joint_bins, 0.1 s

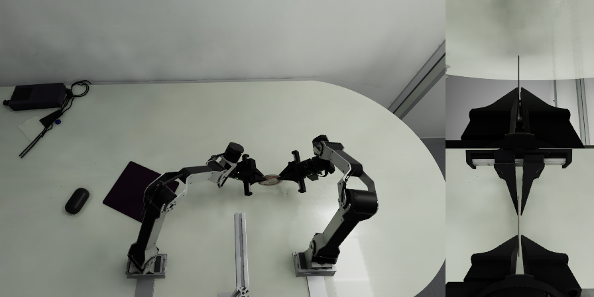R joints -7 102 60 -55 -45 81, 290 -199 105, 1 72 -70, 100 -2 0, 3. L joints -43 120 70 9 39 28, 291 -139 95, 0 -87 -50, 100 0 0, 3. Camera -150 47 1004, 54 -3 -84, -2 -100 2

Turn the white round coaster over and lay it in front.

128 129 129 127 126 127 87 128 128 128 128 128 128 0
